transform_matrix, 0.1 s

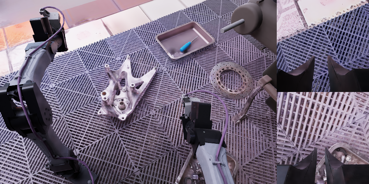R 367 -104 96, 49 14 -86, 53 -83 17, 14. L 418 593 196, 68 51 -53, 58 -82 -5, 23. Camera 76 -23 804, 43 25 -87, 50 -86 0
right matrix: 0.692 0.531 0.489 0.367 0.540 -0.831 0.137 -0.104 0.479 0.169 -0.862 0.096; gripper: 0.014
left matrix: 0.455 0.576 0.679 0.418 0.270 -0.816 0.511 0.593 0.848 -0.049 -0.527 0.196; gripper: 0.023

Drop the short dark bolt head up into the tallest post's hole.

right matrix: 0.743 0.464 0.483 0.355 0.521 -0.853 0.018 -0.146 0.420 0.239 -0.876 0.088; gripper: 0.013
left matrix: 0.456 0.576 0.679 0.419 0.271 -0.816 0.511 0.593 0.848 -0.049 -0.528 0.196
